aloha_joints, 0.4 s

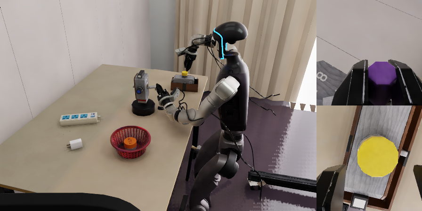R joints -81 -85 67 19 38 65 66, 297 -310 140, 23 12 -97, 45 -89 0, 53. L joints -45 11 -44 39 44 -20 42, 372 -39 130, 68 -59 43, 11 -50 -86, 16. Camera -97 1120 756, 32 -80 -51, -93 -37 0
[-0.781, 0.200, -0.774, 0.673, 0.762, -0.357, 0.739, 0.20, -1.420, -1.475, 1.172, 0.328, 0.660, 1.131, 1.150, 0.65]

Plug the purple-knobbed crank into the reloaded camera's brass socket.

[-0.762, 0.232, -0.770, 0.706, 0.762, -0.383, 0.764, 0.00, -1.420, -1.475, 1.172, 0.328, 0.660, 1.131, 1.150, 0.66]
